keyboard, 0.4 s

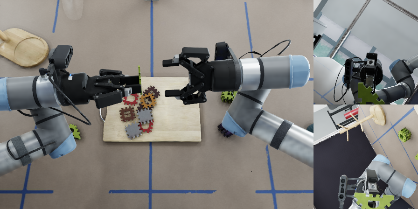R 21 522 258, -100 9 -2, 9 87 -48, 87. L -45 520 244, 99 3 10, 10 -55 -83, 40. Camera 815, 1 94 35, 100 -1 0

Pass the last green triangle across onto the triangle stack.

R> d50 f19 s2 i6 q6 l24 x1 L> a37 f43 s12 k18 q17 j7 x18
